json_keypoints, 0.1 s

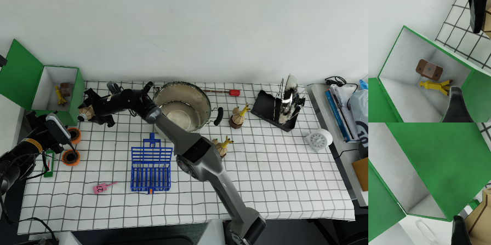R 423 192 116, 17 74 -65, -56 -47 -68, 46. L 374 268 147, 83 -23 -51, -56 -42 -72, 49. Camera -1 12 864, 44 -19 -88, -10 -98 16
{"right": {"points": [403.0, 102.7, 193.6, 441.6, 207.6, 138.8, 404.5, 176.4, 93.3]}, "left": {"points": [274.9, 296.0, 208.3, 355.2, 253.3, 122.7, 393.6, 282.3, 172.1]}}

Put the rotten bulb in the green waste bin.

{"right": {"points": [403.7, 102.4, 195.8, 430.2, 197.0, 126.1, 418.4, 187.1, 111.5]}, "left": {"points": [250.4, 287.8, 205.8, 334.6, 235.4, 129.6, 371.2, 267.7, 180.4]}}
